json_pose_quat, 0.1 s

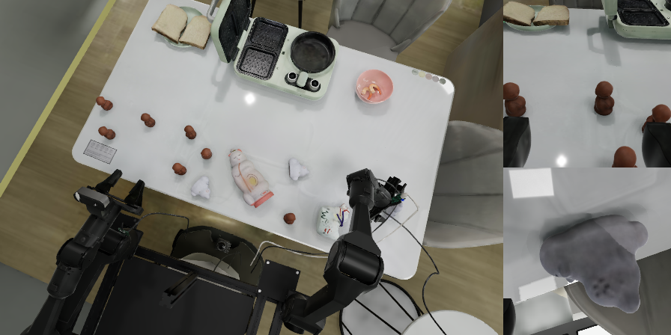R 388 -472 73, -1 -73 -68, 94 -25 24, 83. L 179 287 201, 95 -2 -31, -2 -100 0, 56. Camera 177 -74 944, 20 7 -98, 34 -94 0
{"right": {"position": [0.388, -0.472, 0.073], "rotation": [0.322, 0.755, 0.522, -0.233], "gripper": 0.083}, "left": {"position": [0.179, 0.287, 0.201], "rotation": [0.008, 0.809, -0.009, 0.588], "gripper": 0.056}}

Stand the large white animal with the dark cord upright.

{"right": {"position": [0.394, -0.480, 0.076], "rotation": [0.344, 0.727, 0.541, -0.248], "gripper": 0.084}, "left": {"rotation": [0.009, 0.809, -0.009, 0.588]}}
